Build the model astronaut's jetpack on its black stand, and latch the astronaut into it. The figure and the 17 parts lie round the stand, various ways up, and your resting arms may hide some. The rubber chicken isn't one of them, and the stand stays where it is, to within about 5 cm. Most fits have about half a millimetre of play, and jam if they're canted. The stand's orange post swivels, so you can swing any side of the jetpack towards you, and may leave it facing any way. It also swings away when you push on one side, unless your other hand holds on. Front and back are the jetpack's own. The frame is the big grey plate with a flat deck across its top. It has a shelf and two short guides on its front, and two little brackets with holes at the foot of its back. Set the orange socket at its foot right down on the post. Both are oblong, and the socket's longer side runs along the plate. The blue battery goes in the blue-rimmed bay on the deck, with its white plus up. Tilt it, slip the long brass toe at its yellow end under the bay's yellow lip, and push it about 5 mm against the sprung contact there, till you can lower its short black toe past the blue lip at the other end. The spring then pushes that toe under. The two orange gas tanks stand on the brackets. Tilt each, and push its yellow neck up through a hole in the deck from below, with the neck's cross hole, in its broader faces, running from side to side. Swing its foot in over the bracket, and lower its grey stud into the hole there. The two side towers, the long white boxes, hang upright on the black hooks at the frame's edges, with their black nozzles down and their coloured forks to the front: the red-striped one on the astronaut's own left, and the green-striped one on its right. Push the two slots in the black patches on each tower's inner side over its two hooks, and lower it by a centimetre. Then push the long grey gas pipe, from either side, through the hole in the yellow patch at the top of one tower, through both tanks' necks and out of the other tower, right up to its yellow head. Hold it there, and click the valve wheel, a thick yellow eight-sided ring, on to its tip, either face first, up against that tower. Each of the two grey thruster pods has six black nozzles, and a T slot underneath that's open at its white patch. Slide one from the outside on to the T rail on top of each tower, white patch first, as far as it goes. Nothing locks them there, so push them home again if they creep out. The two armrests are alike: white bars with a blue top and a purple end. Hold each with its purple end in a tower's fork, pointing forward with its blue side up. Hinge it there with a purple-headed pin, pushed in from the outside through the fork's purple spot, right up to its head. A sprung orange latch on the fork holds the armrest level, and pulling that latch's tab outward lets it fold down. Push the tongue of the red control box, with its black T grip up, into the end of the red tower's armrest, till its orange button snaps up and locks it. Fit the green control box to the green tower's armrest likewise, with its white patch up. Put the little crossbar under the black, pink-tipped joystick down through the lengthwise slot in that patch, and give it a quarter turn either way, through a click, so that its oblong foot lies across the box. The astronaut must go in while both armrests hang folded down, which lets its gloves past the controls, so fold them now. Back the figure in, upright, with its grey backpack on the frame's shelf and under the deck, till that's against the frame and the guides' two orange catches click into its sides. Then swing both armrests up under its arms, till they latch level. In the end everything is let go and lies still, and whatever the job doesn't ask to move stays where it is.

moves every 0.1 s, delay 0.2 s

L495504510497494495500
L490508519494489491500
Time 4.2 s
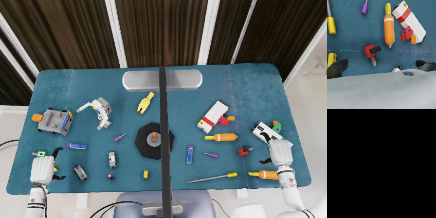C560 R605774354455578543502453588106e619701275 L394772338531582549491451587106e380700260

L489507524494487489478
L489507524495486489478
L488507524495485489474
L489507524496485489485
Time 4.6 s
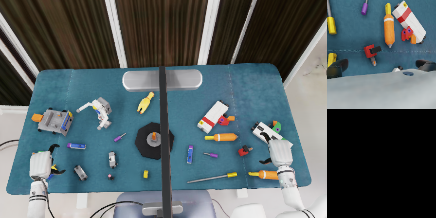C560 R605774354455578543502453588106e619701275 L389775345533581548472460587090e380699263

L490507524497486489479
L490508523497486489486
L490508523497485489479
L490507524498484489486
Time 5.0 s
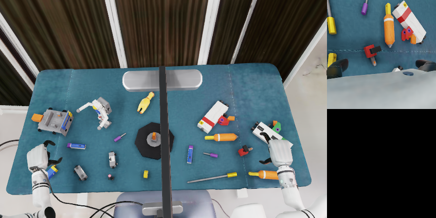C560 R605774354455578543502453588106e619701275 L382778354534578552448470580056e381700268

L491507524499484489491
L491508524500484490500
L491509524500485490500
L492509525500485490500
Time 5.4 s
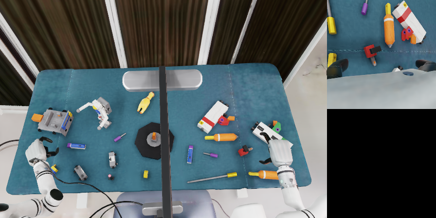C560 R605774354455578543502453588106e619701275 L377781362533575558427481566034e383703275

L493510525500484490500
L496511524501484490500
L500507515501491494500
L501507513501492495500
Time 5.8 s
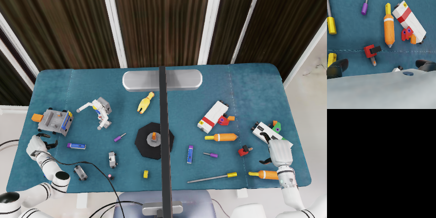C560 R605774354455578543502453588106e619701275 L372785371529570565412492547033e387708283

L499508513501490494500
L502508514501491494500
L501506510500494496500
L501506508500495497500
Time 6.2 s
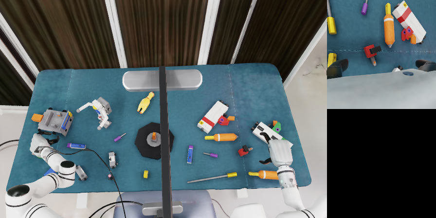C560 R605774354455578543502453588106e619701275 L371788377525567570406499535033e391712289

L502505507501495497500
L504505506501496497500
L503505506500496497500
L502505506500495497500
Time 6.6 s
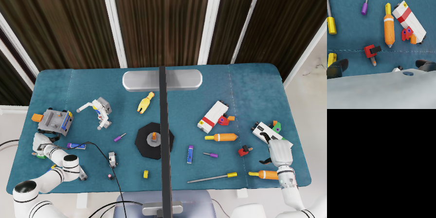C560 R605774354455578543502453588106e619701275 L372790380523565572404503528033e395714293

L503505507501495497500
L502504504
L501502501
hold
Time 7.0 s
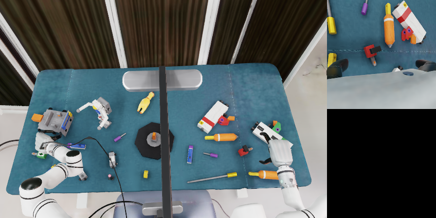C560 R605774354455578543502453588106e619701275 L372792382521564574403506522033e398716295

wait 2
L503506506
L505510511
L507509510
L505508508
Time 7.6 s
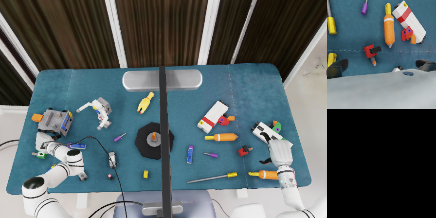C560 R605774354455578543502453588106e619701275 L372793384520564574402506521033e399717296

L503507508
L504506507
L503504504
L502504504
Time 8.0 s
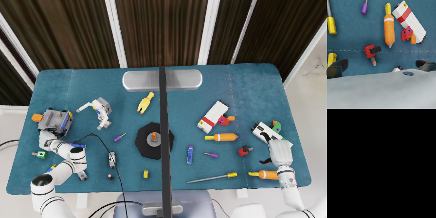C560 R605774354455578543502453588106e619701275 L373796387520564574403506521033e404720299

L502504505
L503505506
L503505505
L503503503
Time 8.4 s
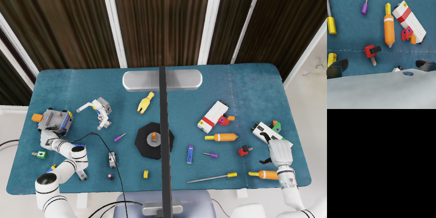C560 R605774354455578543502453588106e619701275 L374798389520564574403506521033e406721301

L502502502499501500470
L501501501499501500470
hold
hold
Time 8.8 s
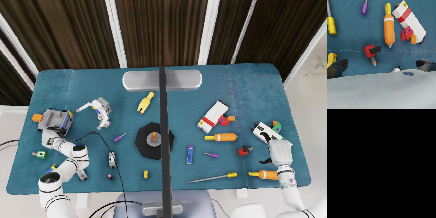C560 R605774354455578543502453588106e619701275 L374799390521564574403506522005e408722301

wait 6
L501500492500498500500
L502499484500497500500
L499499480500496500500
L496499482500496501500
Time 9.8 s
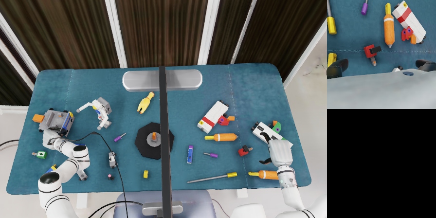C560 R605774354455578543502453588106e619701275 L376799389521564574403507521004e407722301

L496499486500496501500
L496499492
L495499493
L495499492
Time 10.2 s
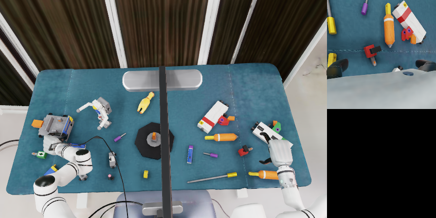C560 R605774354455578543502453588106e619701275 L377799383518564574402508517004e405722299

L495499491500498501500
L496499490500497502500
L496499491500497502500
L497499493
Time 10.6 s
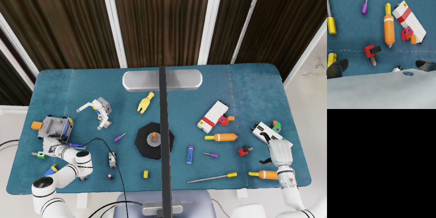C560 R605774354455578543502453588106e619701275 L377799380517564575402508516004e404722298

L498500496
L497499497
L496499498
L496499498
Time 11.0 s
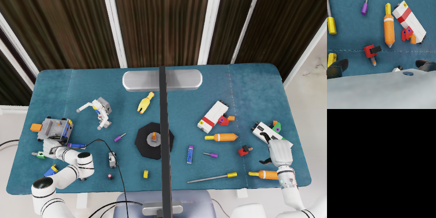C560 R605774354455578543502453588106e619701275 L377799379516564575401507514004e404722297

L495499499
L495499499
L497499499
hold
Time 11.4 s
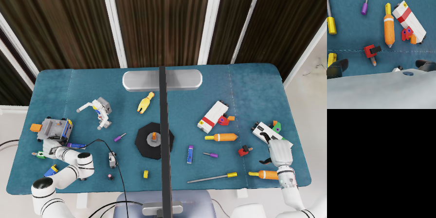C560 R605774354455578543502453588106e619701275 L377799378515564575401507514004e404722297

hold
hold
hold
L500500500500500500530
L500500500500500500530
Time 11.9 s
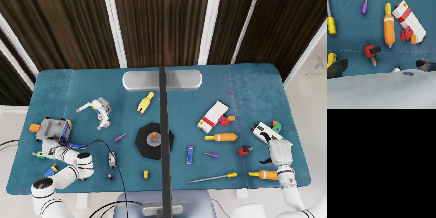C560 R605774354455578543502453588106e619701275 L376799378514564575401506514004e404722297

L500500500500500499518
L500501499500500499505
hold
hold
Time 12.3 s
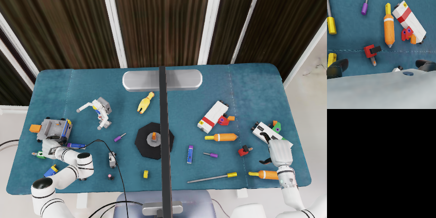C560 R605774354455578543502453588106e619701275 L376799378515564575401506514022e403722297

hold
L499493493
L497487485
L493483481
L493482480
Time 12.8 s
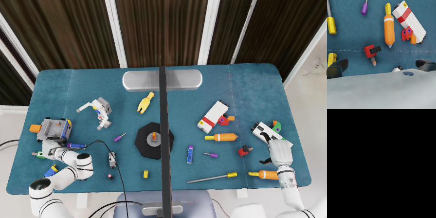C560 R605774354455578543502453588106e619701275 L377797376515564575401507514022e401721296

L495486487495506505500
L496490493490511510500
L497492501490513511509
L498493506491514510509
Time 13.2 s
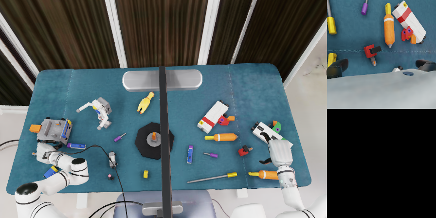C560 R605774354455578543502453588106e619701275 L375792370516569571402504519022e395716292

L499494509491514510520
L500494510492514510517
L501495511492515510522
L499496510492515511516
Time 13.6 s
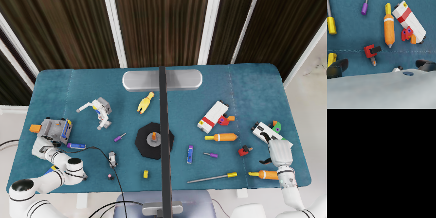C560 R605774354455578543502453588106e619701275 L374790371518581556407495537037e393710293

L499496511492515511519
L500497511492514511514
L500496511493514511518
L501496511493515511514
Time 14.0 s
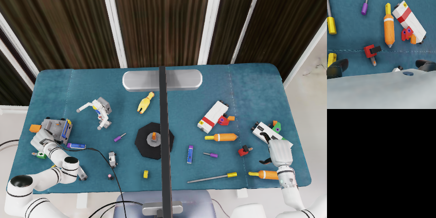C560 R605774354455578543502453588106e619701275 L374789374516590541419488557059e393705295

L500497510492515512518
L500497511493515512513
L500497511493515511517
L500497510493515512513
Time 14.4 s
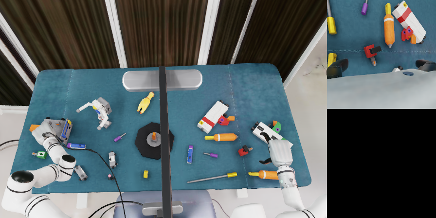C560 R605774354455578543502453588106e619701275 L374789378508596527435484574078e393702297

L500497510494515512512
L501498510494515512508
L500498510494515512506
L500497511494515512500
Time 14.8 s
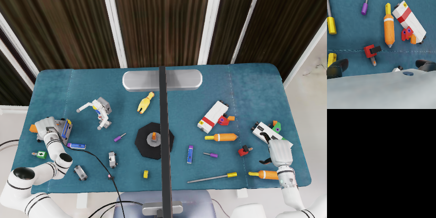C560 R605774354455578543502453588106e619701275 L374788382497599516455484588093e394699299

L499498510494515513500
L499498510495515513500
L499500509495515512500
L499501509494515512500
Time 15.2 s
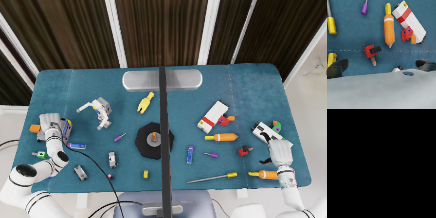C560 R605774354455578543502453588106e619701275 L373788385483598509477487596095e395698300

L500501506497509508500
L501502505497508507500
L500504505496511509500
L500503505497509508500
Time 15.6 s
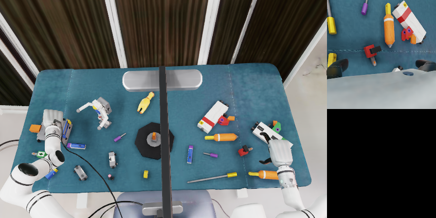C560 R605774354455578543502453588106e619701275 L372788388471595507495491599095e396698301

L499505503496509509500
L499507502495511510500
L500505502496509508500
L500503500498504504500
